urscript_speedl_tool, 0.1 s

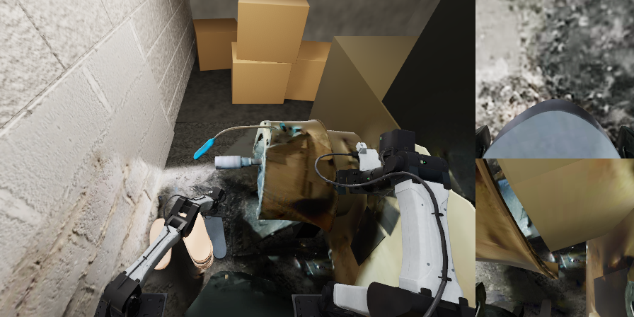R 362 522 355, 1 90 44, 100 0 -3, 98. L -105 1149 572, 0 97 23, 100 1 -3, 88. Camera 1170, 2 75 66, 100 -3 0

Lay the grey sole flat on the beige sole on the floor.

speedl(in_tool([0.000, 0.000, 0.000, 0.00, 0.00, 0.00]), a=5) # right
rq_move(0) # right
speedl(in_tool([0.022, 0.008, -0.059, 0.02, -0.03, -0.01]), a=5) # left
rq_move(132) # left
